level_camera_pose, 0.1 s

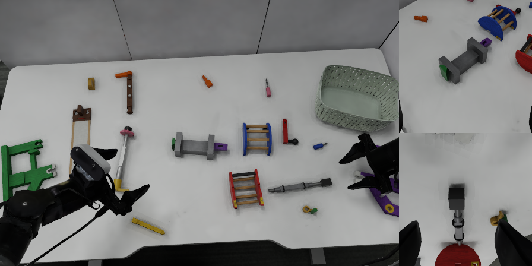R 355 787 262, -50 86 -9, 14 -3 -99, 59. L -163 659 228, 59 60 54, 68 0 -73, 100. Camera 861, -2 90 43, 100 2 0
R589697316450586491514497401059 L459665307559560554568500427100

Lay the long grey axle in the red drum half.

R589697316450586491514498401057
